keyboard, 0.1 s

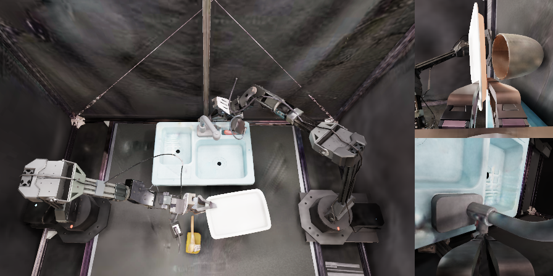R 22 873 515, -70 70 -10, -70 -71 -10, 0. L 36 903 182, 97 23 -5, -23 97 0, 4. Camera 1055, 1 90 44, 100 -1 0

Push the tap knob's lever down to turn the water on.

R> f5 L> x4
